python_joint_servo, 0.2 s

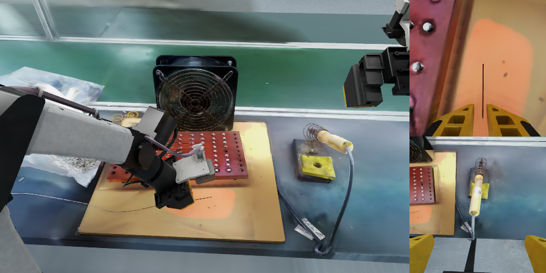R joints -12 77 98 -83 -6 -12, 277 -272 314, 47 1 -88, 3 -100 0, 93. L joints -22 98 47 -19 24 47, 285 41 26, 14 -50 -86, -96 -27 0, 12. Camera -72 -14 573, 71 4 -71, 5 -100 0
right.servo_j([-0.218, 1.346, 1.704, -1.455, -0.103, -0.214])
right.gripper.move(0.093)
left.servo_j([-0.391, 1.707, 0.819, -0.334, 0.426, 0.827])
left.gripper.move(0.012)

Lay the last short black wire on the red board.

right.gripper.move(0.094)
left.servo_j([-0.399, 1.727, 0.804, -0.307, 0.426, 0.843])
left.gripper.move(0.011)
